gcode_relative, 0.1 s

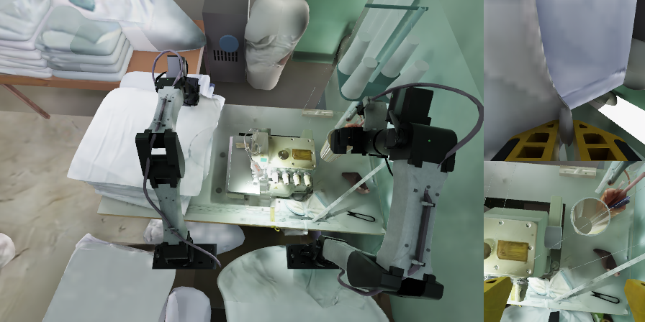R 277 -267 634, 49 -1 -87, 1 -100 1, 94. L 591 216 441, 57 -16 -80, 79 -13 59, 8. Camera -26 46 1184, 40 -1 -91, 0 -100 2

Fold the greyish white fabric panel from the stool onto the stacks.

T2 G91 G1 X0.4 Y-0.2 Z0.0 A0.0 B0.0 C0.0 S0.0
